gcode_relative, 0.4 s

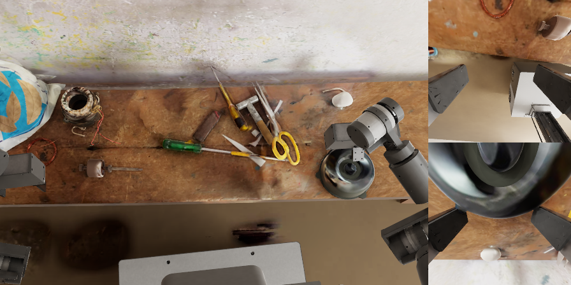R 427 -389 50, 8 0 -100, 3 100 0, 86. L 367 423 158, -3 1 -100, 4 -100 -1, 86. Camera 76 0 1195, 33 -3 -94, -10 -100 0

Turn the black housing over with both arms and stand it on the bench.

T1 G91 G1 X-22.5 Y-0.7 Z0.1 A0.1 B-0.1 C-0.4 S86.0
